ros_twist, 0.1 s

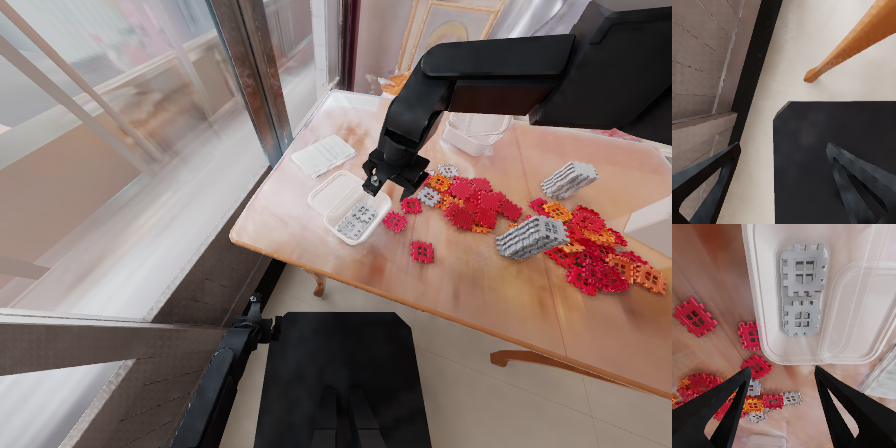R 511 -97 83, 0 -1 -100, 64 77 -1, 74. L 251 265 -295, 30 0 -95, -1 -100 0, 99. Base. Camera 219 24 422, 50 0 -86, 0 -100 0

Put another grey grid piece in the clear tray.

right_twist: {linear: {x: 0.022, y: -0.151, z: -0.018}, angular: {x: 0.07, y: 0.08, z: -0.14}}
right_gripper: {position: 0.075}
left_twist: {linear: {x: 0.000, y: 0.000, z: 0.000}, angular: {x: 0.00, y: 0.00, z: 0.00}}
left_gripper: {position: 0.099}
cmd_vel: {linear: {x: 0.000, y: 0.000}, angular: {z: 0.00}}
